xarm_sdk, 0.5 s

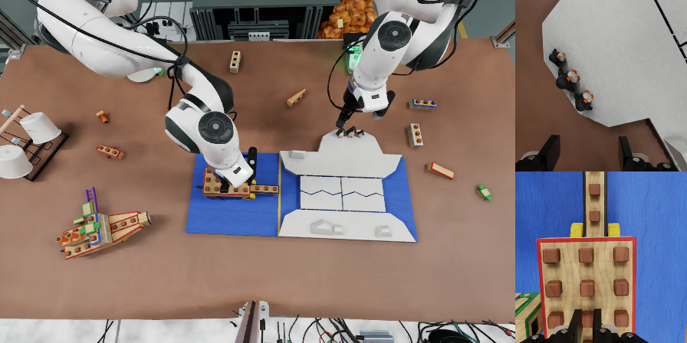R 577 -86 149, -1 -6 -100, 100 -2 -1, 14. L 363 316 173, 0 0 -100, 83 -55 0, 58. Camera 826 30 936, -33 -2 -94, 0 100 -2
right.set_servo_cartesian([577.5, -85.9, 149.4, -179.3, 3.6, 89.0])
right.set_gripper_position(132)
left.set_servo_cartesian([363.4, 315.7, 173.5, -179.8, -0.1, 56.4])
left.set_gripper_position(552)

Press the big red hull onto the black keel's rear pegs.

right.set_servo_cartesian([580.5, -79.9, 132.2, -180.5, 2.9, 87.4])
right.set_gripper_position(0)
left.set_servo_cartesian([363.4, 315.7, 173.4, -179.8, 0.0, 56.4])
left.set_gripper_position(556)
